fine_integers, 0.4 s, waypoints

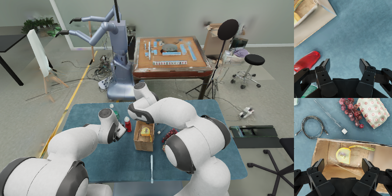R 515 -24 217, 4 -12 -99, -100 -6 -3, 78. L 398 187 162, 14 -1 -99, -80 59 -12, 60. Camera -117 -55 1086, 69 4 -72, 2 -100 -3
51479,-2436,21697,22357,-21081,1754,7794,39835,18725,16155,-13702,26903,-1084,5993

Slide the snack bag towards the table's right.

42196,-14530,20579,27641,-14701,115,7778,44651,17909,21021,-20577,23359,-199,5982
